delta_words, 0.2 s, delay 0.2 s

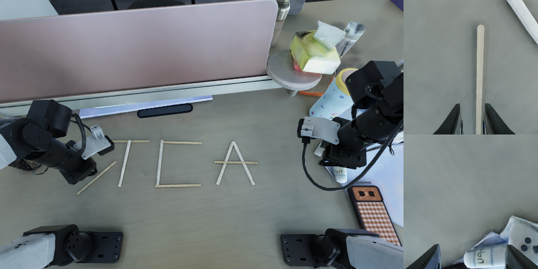R 313 430 156, 0 100 -1, 37 1 93, 49. L -327 506 139, -1 100 3, 74 3 -68, 19. Camera 554, 0 90 44, 100 1 0

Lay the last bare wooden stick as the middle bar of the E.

R open 1 L right 1 down 13 near 10 tipnear 2 open 1
